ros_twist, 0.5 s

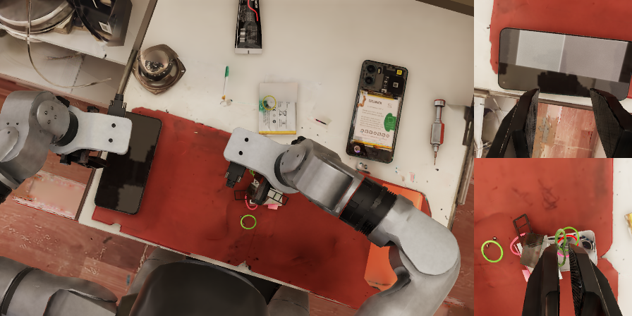R 253 -1 46, 0 35 -94, 99 -10 -3, 8. L 215 225 72, 5 -34 -94, -99 -17 1, 40. Camera 101 -11 932, 18 6 -98, 30 -95 0

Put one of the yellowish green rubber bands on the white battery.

right_twist: {linear: {x: 0.196, y: -0.009, z: -0.025}, angular: {x: 0.20, y: -0.03, z: -0.19}}
right_gripper: {position: 0.007}
left_twist: {linear: {x: 0.000, y: 0.000, z: 0.000}, angular: {x: 0.00, y: 0.00, z: 0.00}}
left_gripper: {position: 0.040}
